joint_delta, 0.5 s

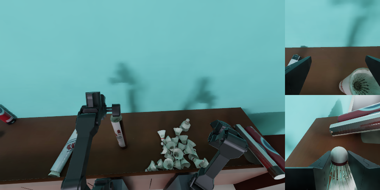R joints -38 112 36 44 23 30, 298 -550 176, 38 -79 -48, -92 -29 -25, 25. L joints 1 69 74 -44 -1 1, 351 237 443, 77 3 -64, 1 -100 -2, 86. Camera -89 48 983, 70 -3 -71, -5 -100 -1

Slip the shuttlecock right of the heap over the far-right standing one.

R479564512621500375497
